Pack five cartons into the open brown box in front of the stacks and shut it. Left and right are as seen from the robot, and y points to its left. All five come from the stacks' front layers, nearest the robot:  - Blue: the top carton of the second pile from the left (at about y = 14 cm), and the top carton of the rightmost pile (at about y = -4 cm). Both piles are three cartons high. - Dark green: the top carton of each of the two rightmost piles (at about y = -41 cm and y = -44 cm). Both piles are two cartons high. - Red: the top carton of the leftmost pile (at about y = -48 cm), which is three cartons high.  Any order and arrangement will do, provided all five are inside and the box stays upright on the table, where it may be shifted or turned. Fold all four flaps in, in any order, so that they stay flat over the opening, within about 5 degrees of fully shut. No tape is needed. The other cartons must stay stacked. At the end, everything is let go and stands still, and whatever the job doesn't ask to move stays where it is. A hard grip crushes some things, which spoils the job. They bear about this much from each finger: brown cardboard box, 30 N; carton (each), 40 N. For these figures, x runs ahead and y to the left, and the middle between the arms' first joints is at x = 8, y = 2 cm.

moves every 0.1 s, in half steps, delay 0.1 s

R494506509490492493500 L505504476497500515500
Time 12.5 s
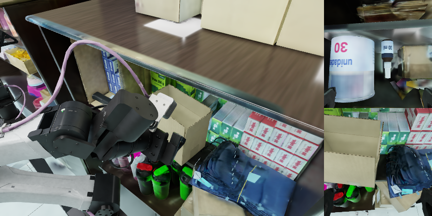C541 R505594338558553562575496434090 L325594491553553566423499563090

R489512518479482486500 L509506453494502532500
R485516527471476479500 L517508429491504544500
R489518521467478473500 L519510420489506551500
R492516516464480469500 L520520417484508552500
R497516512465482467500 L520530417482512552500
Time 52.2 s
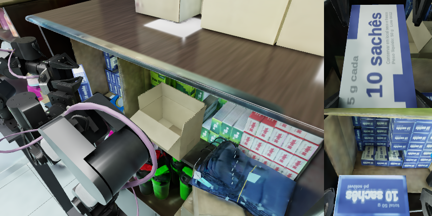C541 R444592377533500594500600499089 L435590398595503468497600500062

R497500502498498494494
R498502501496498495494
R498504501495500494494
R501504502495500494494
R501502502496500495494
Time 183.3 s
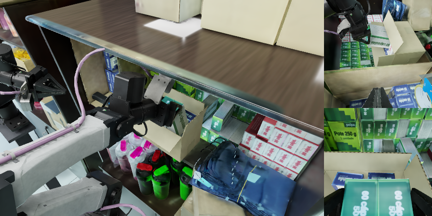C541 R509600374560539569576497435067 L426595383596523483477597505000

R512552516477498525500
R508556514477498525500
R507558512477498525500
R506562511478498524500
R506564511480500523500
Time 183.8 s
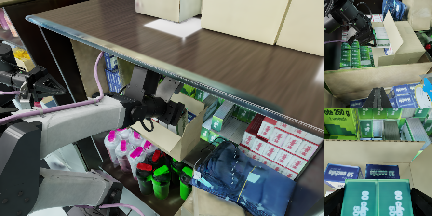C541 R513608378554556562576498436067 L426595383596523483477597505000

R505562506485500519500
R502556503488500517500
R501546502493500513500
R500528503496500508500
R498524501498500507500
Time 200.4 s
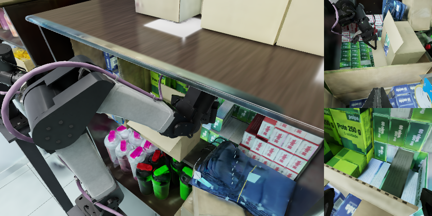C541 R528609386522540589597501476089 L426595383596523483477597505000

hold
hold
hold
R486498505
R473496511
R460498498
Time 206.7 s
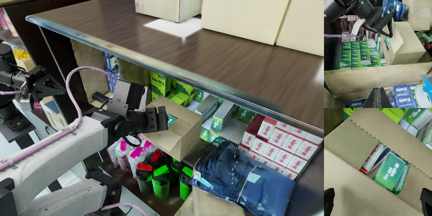C541 R493615370538563568591461485089 L426595383596523483477597505000

R479430486497492437500
R479430483498492438500
R481432482501494442500
R490456487504498452500
R496480495508502461500
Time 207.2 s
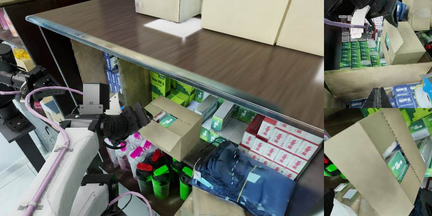C541 R482613364547560565573433509089 L426595383596523483477597505000

R509508506515508476500
R512524516519508488500
R519504541529508498500
R521478564537506502500
R527448588544502504500
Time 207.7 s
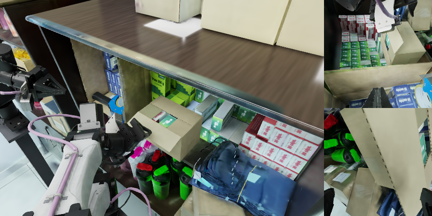C541 R484628359557561555563424519089 L426595383596523483477597505000

R524432600545496503500
R510402593554490494500
R498378580562488486500
R490358563567488479500
R492352549567492476500
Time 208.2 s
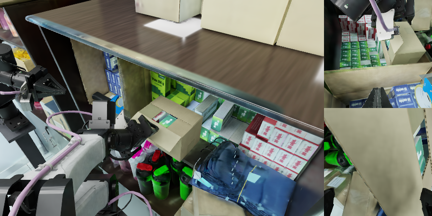C541 R488627365558557558561422514089 L426595383596523483477597505000

R499364538559498478500
R507374535554500482500
R507392532546502488500
R505406529541502494500
R503410528542502496500
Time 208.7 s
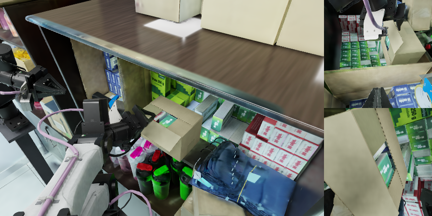C541 R488617367560542568553415506089 L426595383596523483477597505000

R503410528543502497500
R503410528543502497500
R503412528542504498500
R503418528540504500500
R502426526536502501500
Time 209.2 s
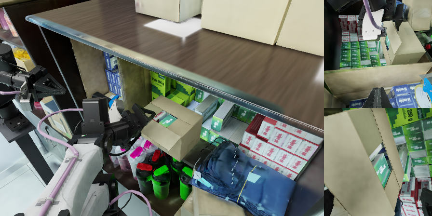C541 R488615368561540568551414504089 L426595383596523483477597505000

R498434524531500501500
R497448520527498502500
R497466515517498502500
R497486510510498503500
R495494506
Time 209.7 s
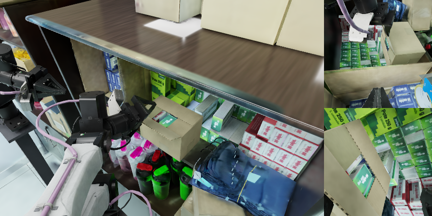C541 R489606370563529572550414491089 L426595383596523483477597505000

R497498502
hold
R497504502
R497506502
R498504501
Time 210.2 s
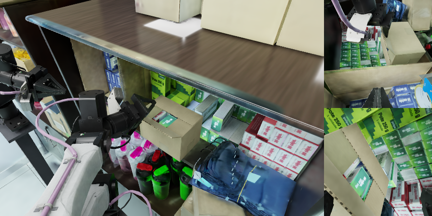C541 R488605371562528573551414489089 L426595383596523483477597505000

hold
hold
hold
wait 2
R510494503
R520486507
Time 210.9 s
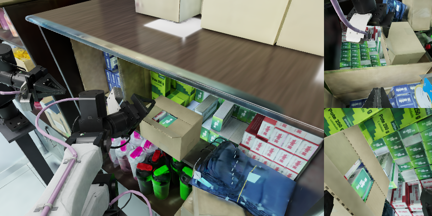C541 R488605371561528574551415490089 L426595383596523483477597505000

R530482513496500501500
R532482519493498500500
R531486527491496502500
R530488533491494502500
R529490538491492502500
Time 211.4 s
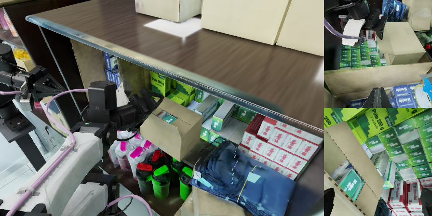C541 R495602374563532571554416490089 L426595383596523483477597505000

R528490544492492503500
R528500544491492504500
R530510543488492507500
R527522535486492508500
R521526527488494507500
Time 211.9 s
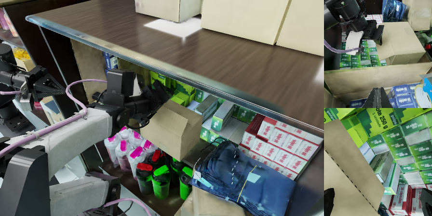C541 R502603381560542568559419497089 L426595383596523483477597505000

R514526522489494506500
R507520512492494503500
R504518509494494502500
R505518506494496502500
R505522506494496502500
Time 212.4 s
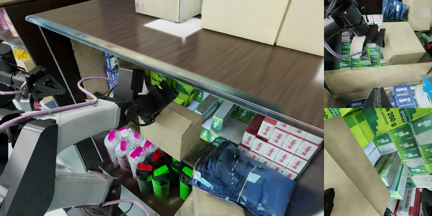C541 R505607384558548567563422501089 L426595383596523483477597505000

R505524506491496502500
R505524504493496500500
R505524504493496500500
R504520502493498500500
R503516500494498499500
